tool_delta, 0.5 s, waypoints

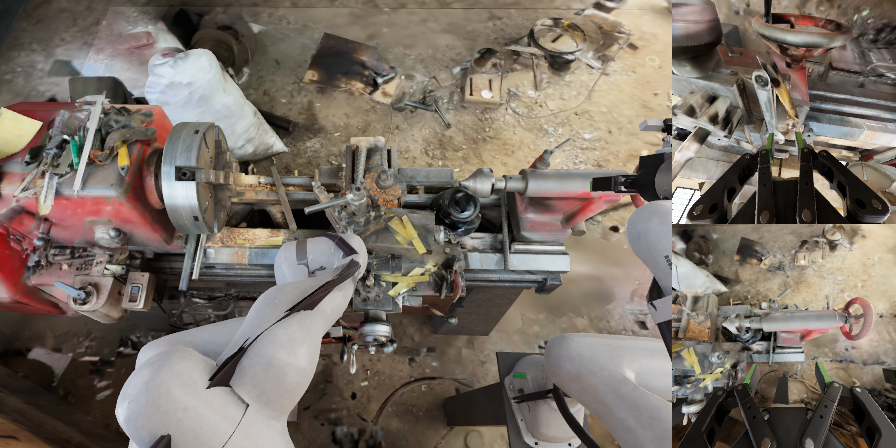R 575 725 454, 2 86 51, 100 -2 -2, 88. L -47 1030 352, 6 87 49, -99 13 -11, 36. Camera 1129, -1 89 45, 100 2 0

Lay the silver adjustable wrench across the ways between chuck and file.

L523477492502500501499
